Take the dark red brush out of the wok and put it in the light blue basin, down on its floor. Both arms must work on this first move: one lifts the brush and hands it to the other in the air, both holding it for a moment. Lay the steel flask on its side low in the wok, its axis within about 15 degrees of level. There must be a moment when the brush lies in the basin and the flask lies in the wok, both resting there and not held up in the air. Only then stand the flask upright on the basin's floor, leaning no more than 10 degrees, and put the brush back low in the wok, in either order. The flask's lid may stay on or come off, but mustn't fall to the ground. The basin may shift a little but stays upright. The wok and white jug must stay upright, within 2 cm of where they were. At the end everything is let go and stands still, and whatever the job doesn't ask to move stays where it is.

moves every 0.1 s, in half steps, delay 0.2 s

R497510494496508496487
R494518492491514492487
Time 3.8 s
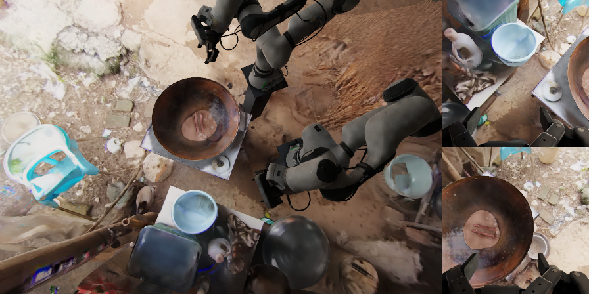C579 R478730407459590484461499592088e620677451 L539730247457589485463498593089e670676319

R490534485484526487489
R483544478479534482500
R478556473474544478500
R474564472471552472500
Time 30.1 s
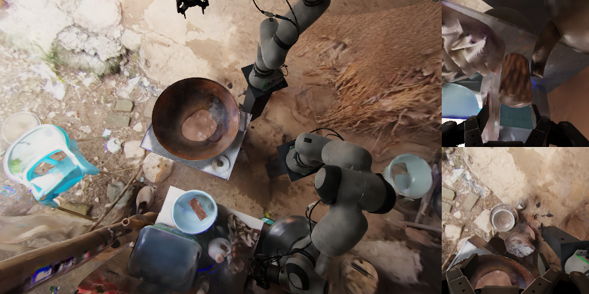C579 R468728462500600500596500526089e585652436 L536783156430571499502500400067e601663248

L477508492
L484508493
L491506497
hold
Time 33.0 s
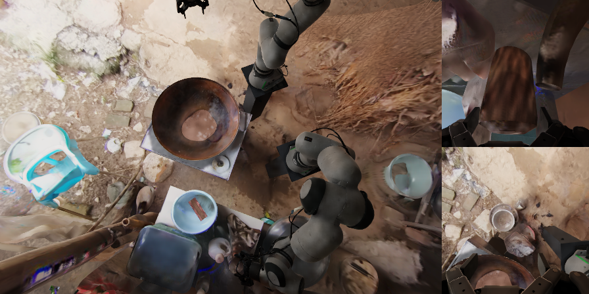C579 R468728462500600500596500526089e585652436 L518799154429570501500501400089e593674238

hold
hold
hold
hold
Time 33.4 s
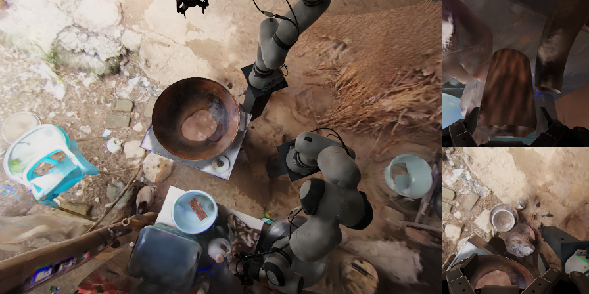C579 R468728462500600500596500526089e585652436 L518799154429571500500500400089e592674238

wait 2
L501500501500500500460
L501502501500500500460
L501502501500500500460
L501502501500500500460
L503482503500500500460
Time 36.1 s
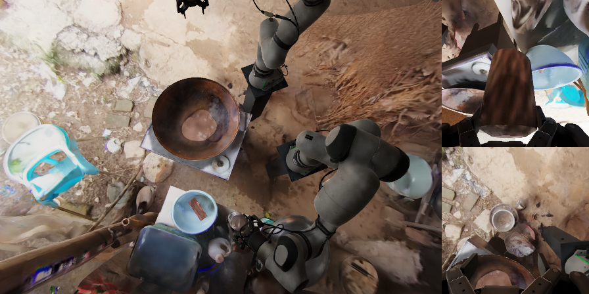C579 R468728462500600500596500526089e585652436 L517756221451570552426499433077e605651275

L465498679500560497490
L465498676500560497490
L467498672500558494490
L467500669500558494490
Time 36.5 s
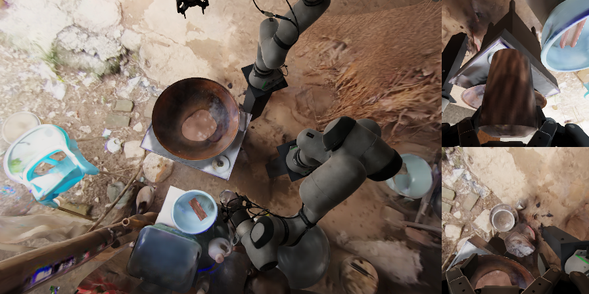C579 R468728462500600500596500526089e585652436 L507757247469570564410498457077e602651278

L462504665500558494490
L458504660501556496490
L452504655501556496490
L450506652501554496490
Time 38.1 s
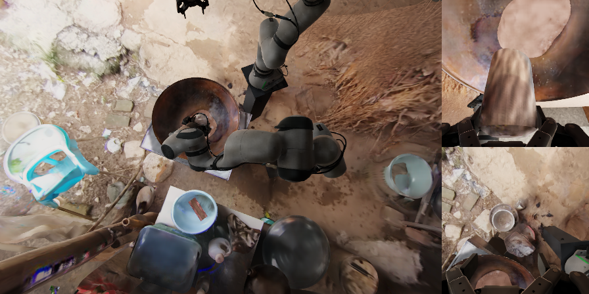C579 R468728462500600500596500526089e585652436 L474779347533575557415497553077e558674284

L463602558468506513490
L469576531473500510490
L475556512476498507490
L480530495483496503490
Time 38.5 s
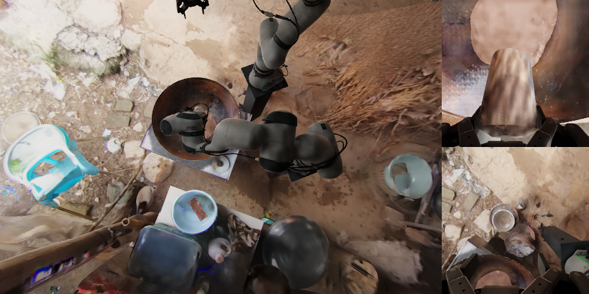C579 R468728462500600500596500526089e585652436 L471793359531583547419497558077e551682290

L484512485487496502490
L487500479489496500490
L490496479489496500490
L494496480490496499490
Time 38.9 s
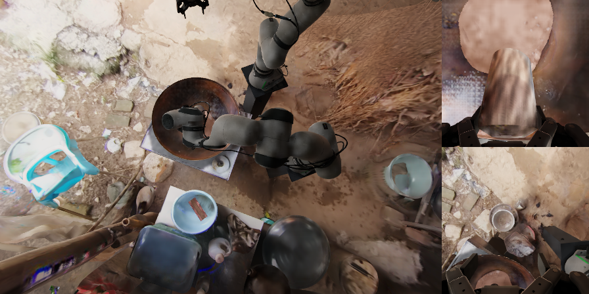C579 R468728462500600500596500526089e585652436 L469797361529585545419498558077e549684293

L496498482490498499490
L498498484492498500490
L501496490493500499490
L504496496
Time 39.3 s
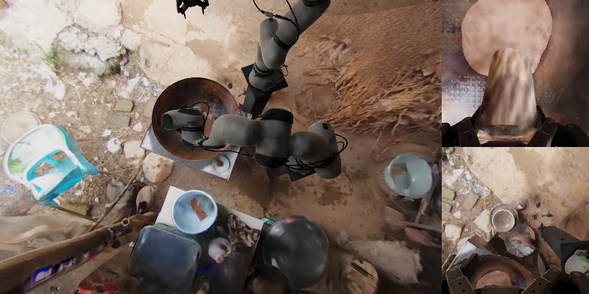C579 R468728462500600500596500526089e585652436 L468798359528586542418499557077e549684293

L506494497
L507494498
L507494496
L507494496
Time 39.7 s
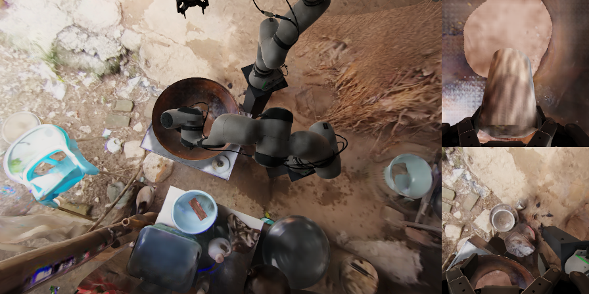C579 R468728462500600500596500526089e585652436 L467798359528587541418500557077e549684294

L504496496
L503498497
L503498500
hold
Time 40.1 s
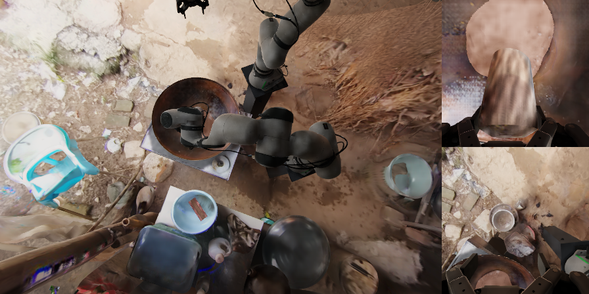C579 R468728462500600500596500526089e585652436 L468797358529587540418501557077e549684294

hold
L506508503494500506490
L509516506486500509490
L513526510475500517490
L514534514468498524490
L520540520459498533490
L526544519455498537490
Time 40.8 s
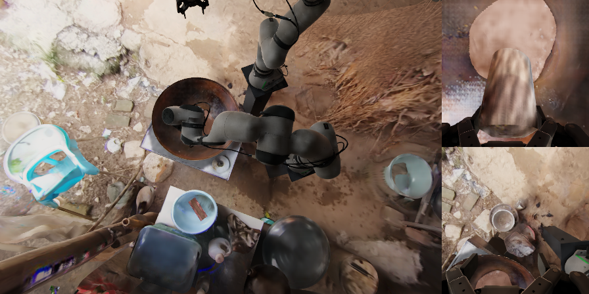C579 R468728462500600500596500526089e585652436 L469800359526591532419503558077e551682298

L528548517450498543490
L530550515448498544490
L527550512447498546490
L520550511448500544490
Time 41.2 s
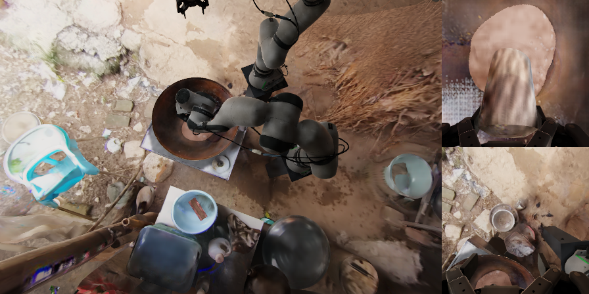C579 R468728462500600500596500526089e585652436 L473808362506600502418503557077e557678311

L513550510448500544490
L507552510448502544490
L502556513451502544490
L500564514452502540490
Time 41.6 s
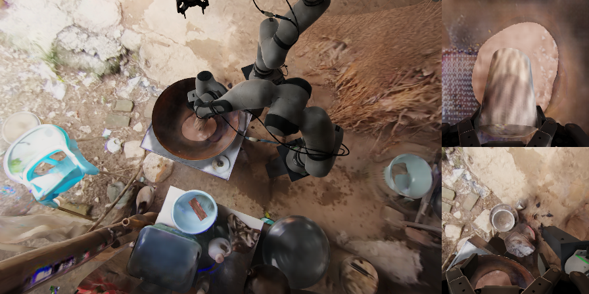C579 R468728462500600500596500526089e585652436 L476813362484595473418502557077e563679326

L500568511455502535490
L494564509458500532490
L487564507464502526490
L485566507469502523490
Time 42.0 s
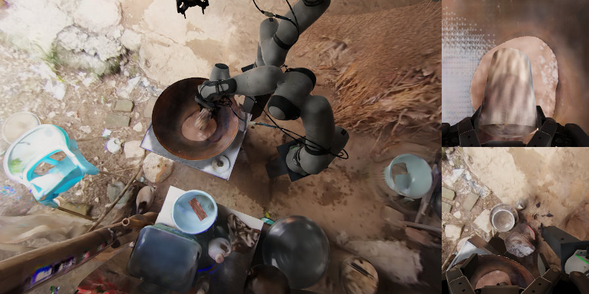C579 R468728462500600500596500526089e585652436 L478819363470584455417501556077e567684337

L483562506478502517490
L484558504483502512490
L487544504489502506490
L490532504493502504490
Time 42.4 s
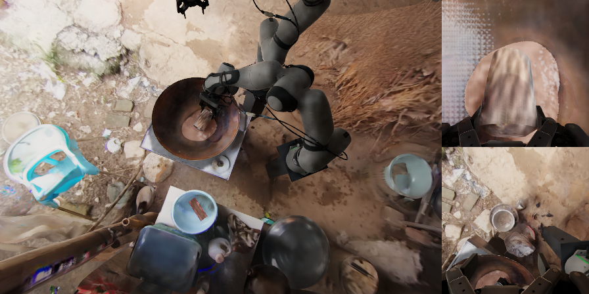C579 R468728462500600500596500526089e585652436 L477825364462574445417500556077e569692346

L493522504
L497520503
L500520503
L503522503
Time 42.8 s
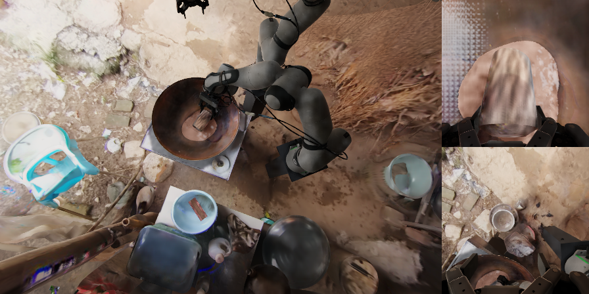C579 R468728462500600500596500526089e585652436 L475827364461573444417499556077e568695348

L503520503
L503516503
L501508501
L501506501
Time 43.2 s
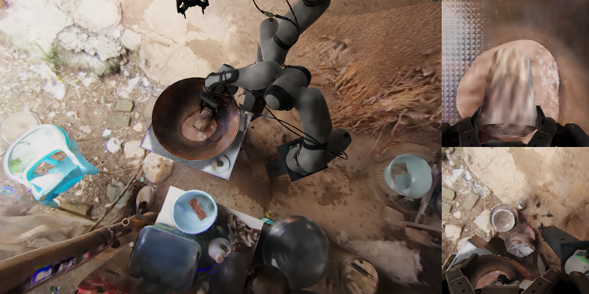C579 R468728462500600500596500526089e585652436 L476829364460571443418500557077e568696348

L501506501
L501506501
L501506501
L501506501
L501506501
L501506501
L501506501
L501506501
L501506501
L501506501
L501506501
L501506501
L501506501
L501506501
L501502501501500499514
L500500500500500500512
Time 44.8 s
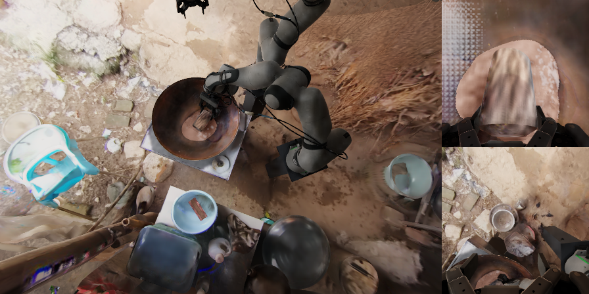C579 R468728462500600500596500526089e585652436 L475829364460571442418500557077e568697349

L500500500500500500512
L500498500500500500507
L507478513
L513456527
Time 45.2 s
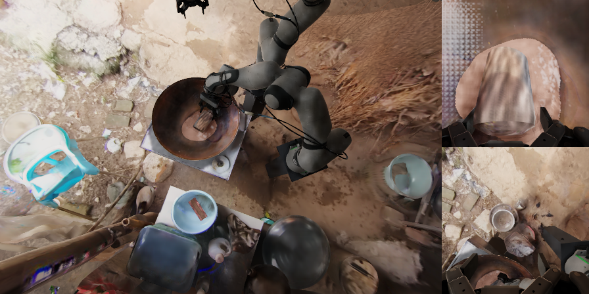C579 R468728462500600500596500526089e585652436 L476830364460571442418501557089e568697349

L530426546
L547400557
L550362521504494499500
L545336477511490497500
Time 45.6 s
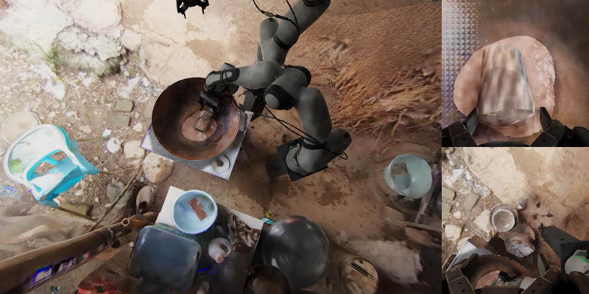C579 R468728462500600500596500526089e585652436 L477825371459572445419498558089e570693348

L536326418517486494500
L531324374521482490500
L531334348524482487500
L532348341530484487500
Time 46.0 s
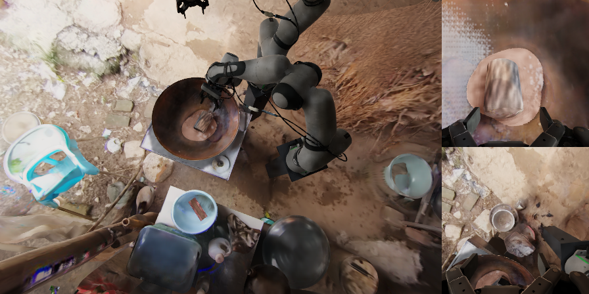C579 R468728462500600500596500526089e585652436 L478806368460575447416493553089e575681341

L535368338532482490500
L538384335534480491500
L539408331532478493500
L537426330534476494500
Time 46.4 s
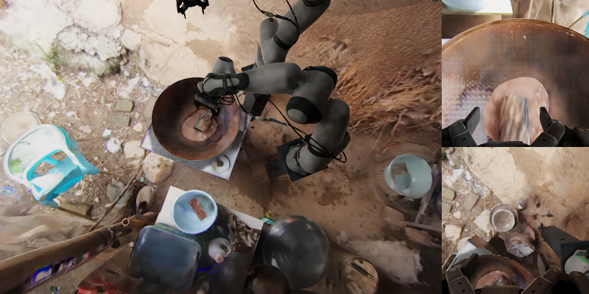C579 R468728462500600500596500526089e585652436 L475784342469583454409487539089e581663321

L536448326532474495500
L533462326532472495500
L530472326531470497500
L526476330531468497500
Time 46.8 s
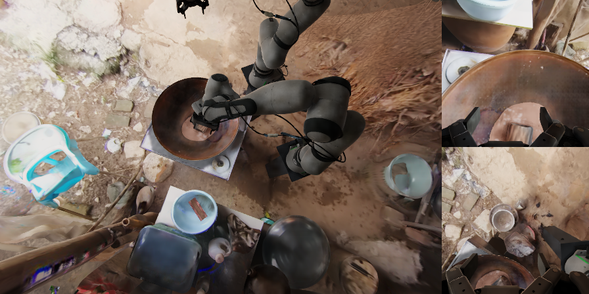C579 R468728462500600500596500526089e585652436 L475777318475589461404484524089e586656307

L523478333531468497500
L521478336531468497500
L516478337528468497500
L514478337528468497500
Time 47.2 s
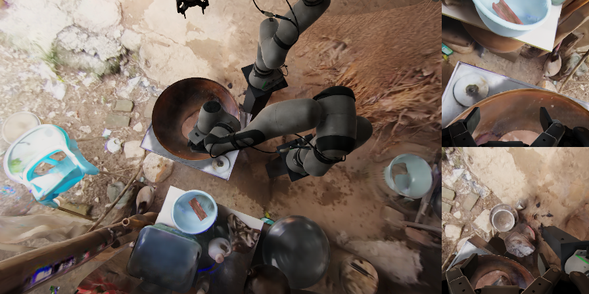C579 R468728462500600500596500526089e585652436 L475774287484594471402482498089e589654297

L508478340525468497500
L502476340524468495500
L498478339523468494500
L497482337521466490500
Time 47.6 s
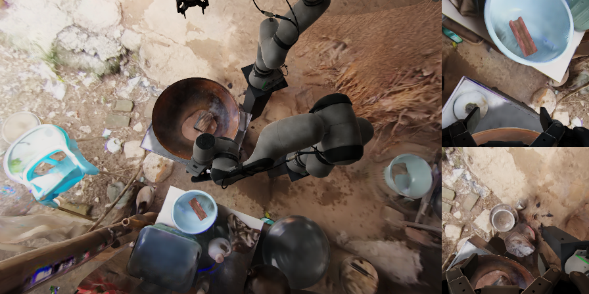C579 R468728462500600500596500526089e585652436 L476772264488597480404483479089e588654292

L494486337521466487500
L491488337520466486500
L487504342520468486500
L484518345518468484500
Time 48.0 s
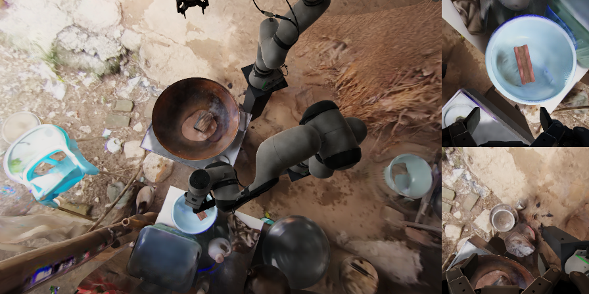C579 R468728462500600500596500526089e585652436 L476769237493599488410489457089e582657287

L484548381517478486500
L483572414513486487500
L485576461510496490500
L487568493507502493500
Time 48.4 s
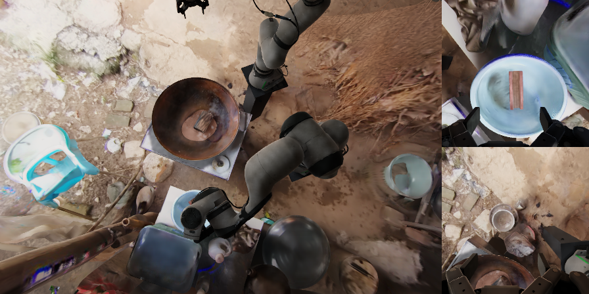C579 R468728462500600500596500526089e585652436 L475774214499600494419496442089e570664283

L489538511507504496500
L490510513506506500500
L492492511506506503500
L496486510506506503500
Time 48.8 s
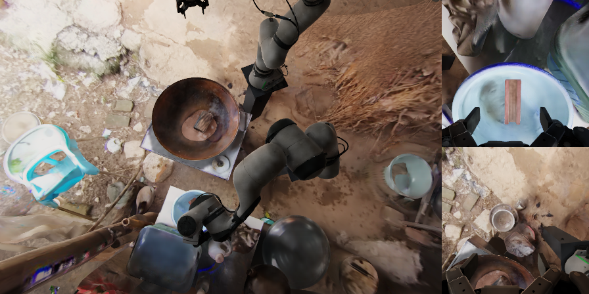C579 R468728462500600500596500526089e585652436 L474784212503600495420500440089e562670281

L499488510506506503500
L500490511507506501500
L502492513506504500500
L503492511
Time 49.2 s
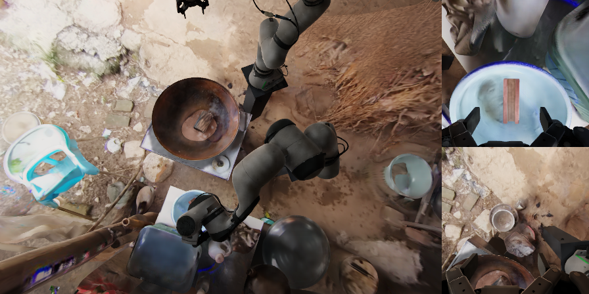C579 R468728462500600500596500526089e585652436 L473783212502600496419499441089e562671281

L506492511
L506492508
L506494506
L503498503
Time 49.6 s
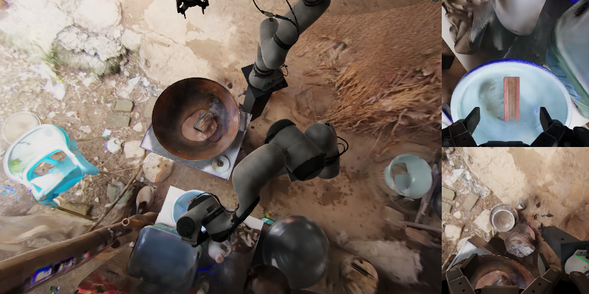C579 R468728462500600500596500526089e585652436 L473782213502600497418500442089e562670281

L503500500
hold
hold
L500520500500500500480
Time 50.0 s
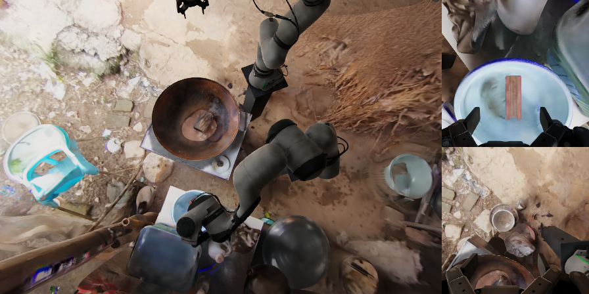C579 R468728462500600500596500526089e585652436 L473782214502600498419500442089e562670280

L500536500500500500480
L500566500500500500483
L497590497499500501494
L493616490
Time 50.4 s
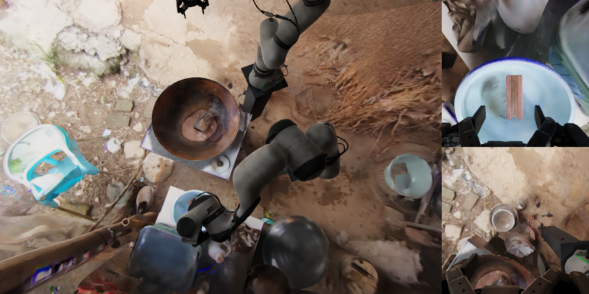C579 R468728462500600500596500526089e585652436 L474786215503600500419502442069e561672280

L490634487494500503500
L491638486493500502500
L490634485493500502500
L491616483492500503500
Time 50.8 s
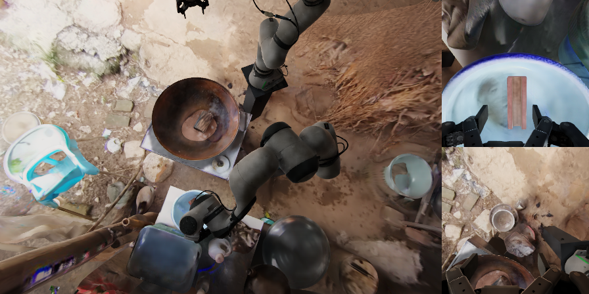C579 R468728462500600500596500526089e585652436 L475800216503600500419503442070e557676279

L490600482493502504500
L488576480493502504500
L487558482494500503500
L486536480494500503500
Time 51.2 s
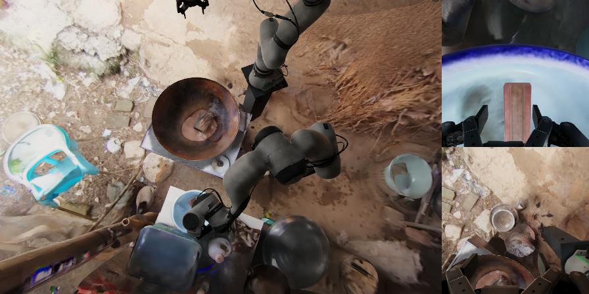C579 R468728462500600500596500526089e585652436 L475815216504600500418503442070e552682277

L484522482493500504500
L484514482494500506500
L486512483494500506500
L486512483494500503500
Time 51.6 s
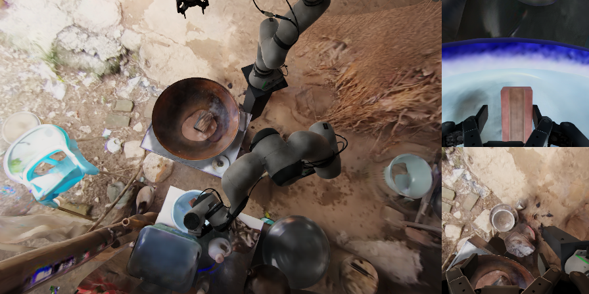C579 R468728462500600500596500526089e585652436 L475818216504600500419503442070e550685277

L488512483494502503500
L489512486
L494512489
L496508493
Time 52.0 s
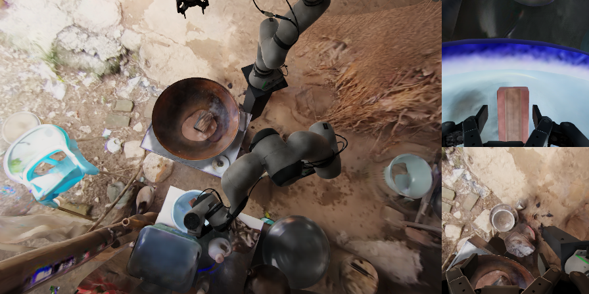C579 R468728462500600500596500526089e585652436 L474819214502600498418501442070e549686277

L499502496
hold
L500496500
L501496501
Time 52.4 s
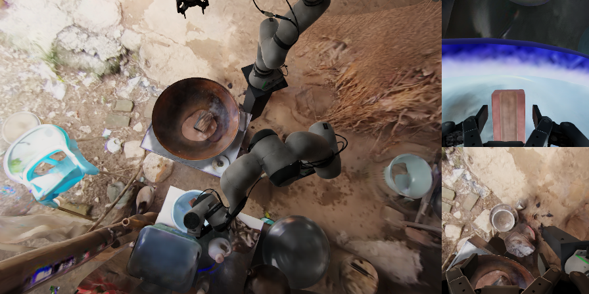C579 R468728462500600500596500526089e585652436 L473820214502600497418500443070e549687276

L503498503
L503498503
L503498503
L503498503
L503498503
L503498503
L503498503
L503498503
L503498503
L503498503
L503498503
L503498503
L501500501500500500460
L501500501500500500460
L503500500500500500460
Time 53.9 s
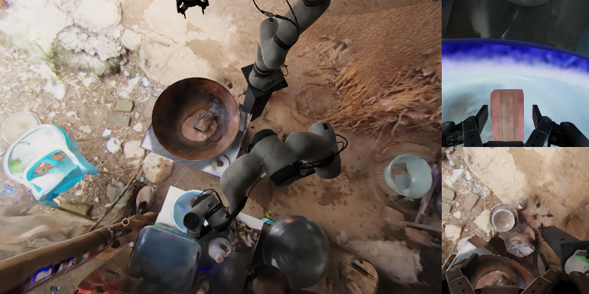C579 R468728462500600500596500526089e585652436 L473820214502600497418500443068e549687276

L503500500500500500460
L503500500500500500460
L503500500500500500460
L503478500500500500460
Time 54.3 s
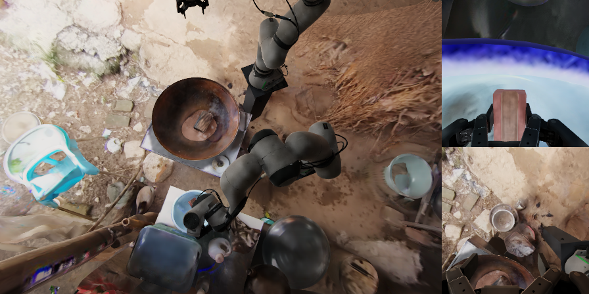C579 R468728462500600500596500526089e585652436 L473820214502600497418500443047e549687276

L503456500
L503416500
L504380501
L507342504
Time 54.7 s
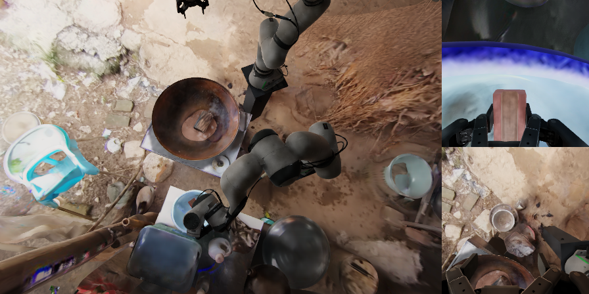C579 R468728462500600500596500526089e585652436 L472817213501600497418499442047e551684277

L511318506
L512308517499502499490
L510308527499502499490
L499338569497512500490
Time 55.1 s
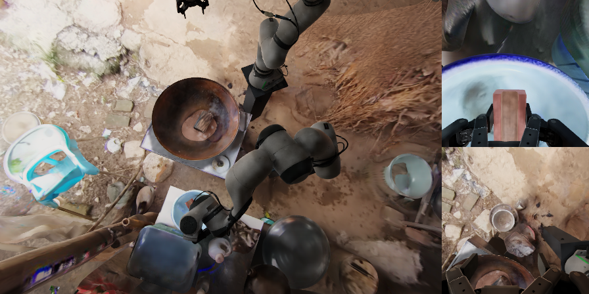C579 R468728462500600500596500526089e585652436 L471790214500600498417499445047e559674279

L490370608494524503490
L479424645492534506490
L474466667490540507490
L471492676490544510490
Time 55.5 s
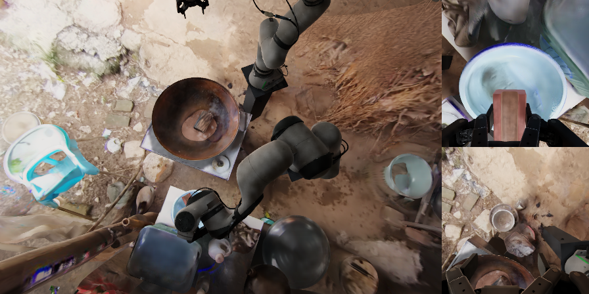C579 R468728462500600500596500526089e585652436 L468771229497600498410496457047e569665284

L464504672487546513490
L464504666486548514490
L461500663486550514490
L460496662485550516490
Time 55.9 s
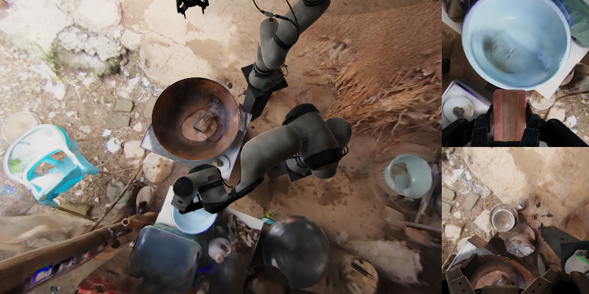C579 R468728462500600500596500526089e585652436 L463773254493600497403492477047e573661290

L457494659486550517490
L454494659485550516490
L454494659483550517490
L451494659482550516490
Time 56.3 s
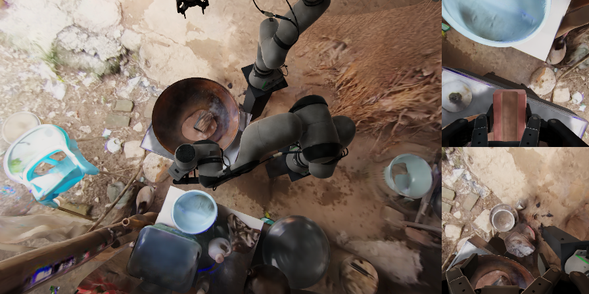C579 R468728462500600500596500526089e585652436 L457774284485599494401485506047e576660297

L447498660482550516490
L444510661482548516490
L437524659482546516490
L431556651482540513490
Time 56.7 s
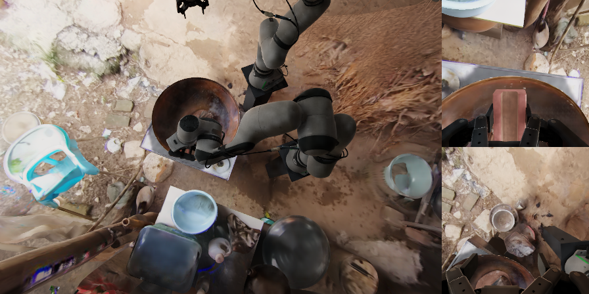C579 R468728462500600500596500526089e585652436 L454774307478597493406481529047e575661302

L428582642482534513490
L428612623486524511490
L431634606489514511490
L436636580493506510490
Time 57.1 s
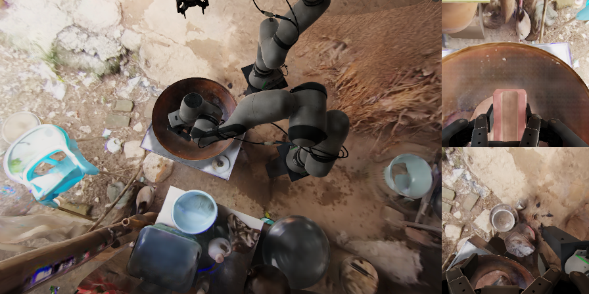C579 R468728462500600500596500526089e585652436 L449785332472596491416480550047e568668312

L441628560494500509490
L447600543497498509490
L451574533499498507490
L458540523499496507490
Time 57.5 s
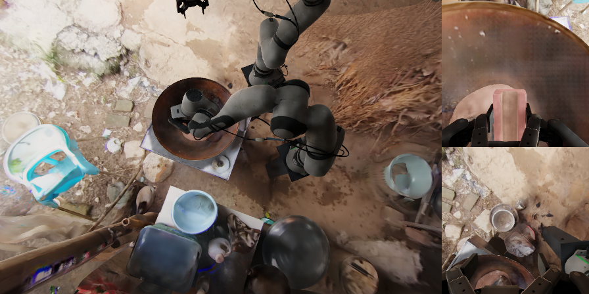C579 R468728462500600500596500526089e585652436 L446803340472595490417481553047e561676318

L462516516499496507490
L468504513500496508490
L472500512500496508490
L475500509500496506490
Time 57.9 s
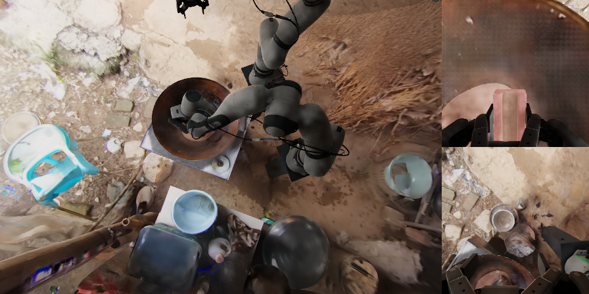C579 R468728462500600500596500526089e585652436 L444807342471595490418481553047e557682321

L477502509500496506490
L480504506
L486506506
L492504503
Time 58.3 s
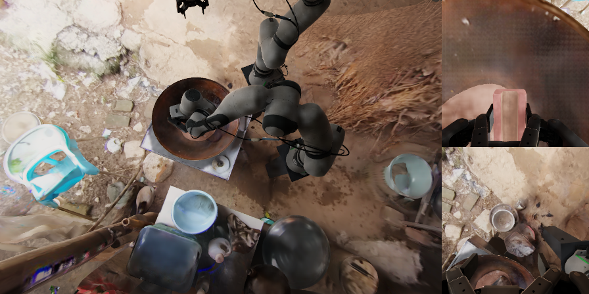C579 R468728462500600500596500526089e585652436 L442807343469595489417479552047e557683321

L496502501
hold
hold
hold
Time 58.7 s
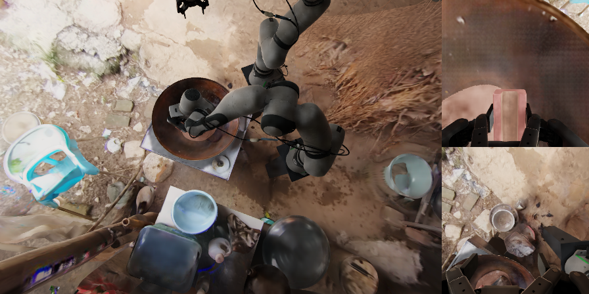C579 R468728462500600500596500526089e585652436 L441808344469594489417479552047e556684321

L503498497
L503498497
L503498497
L503498497
hold
L503498500
L503498500
L503498500
L503498500
L503498500
L503498500
L503498500
L503514500
L503530500
L501552499
L501572499
